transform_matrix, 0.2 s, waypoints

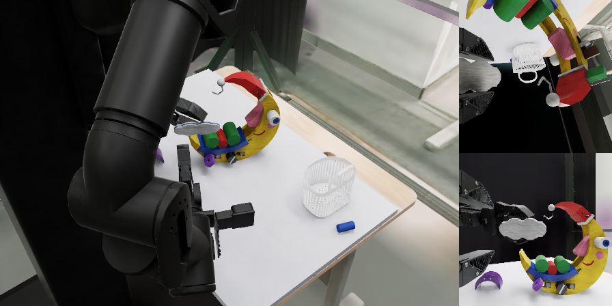R 68 -60 175, 50 87 1, 0 1 -100, 67. L 167 12 186, 52 -83 -20, -13 -31 94, 49. Camera -320 -720 898, 45 58 -68, 79 -61 0
right matrix: 0.865 -0.004 0.501 0.068 -0.501 0.009 0.865 -0.060 -0.008 -1.000 0.006 0.175; gripper: 0.067
left matrix: 0.846 -0.125 0.519 0.167 0.464 -0.308 -0.831 0.012 0.264 0.943 -0.202 0.186; gripper: 0.049

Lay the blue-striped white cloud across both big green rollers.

right matrix: 0.865 -0.003 0.502 0.068 -0.502 0.010 0.865 -0.059 -0.008 -1.000 0.007 0.175
left matrix: 0.821 -0.195 0.537 0.180 0.418 -0.436 -0.797 0.015 0.389 0.879 -0.276 0.196; gripper: 0.006
